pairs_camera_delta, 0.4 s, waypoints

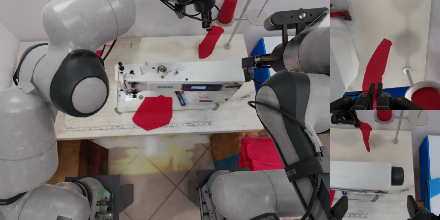R 281 -139 578, -1 -16 99, 100 -9 0, 89. L 176 -331 788, 33 31 89, 6 -95 31, 9. Camera 896, 1 -33 -94

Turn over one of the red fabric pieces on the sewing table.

R: grip=+1 | L: position x=+3 y=-1 z=+6 rotation rx=+0.1 ry=-0.2 rz=-0.5 grip=-8
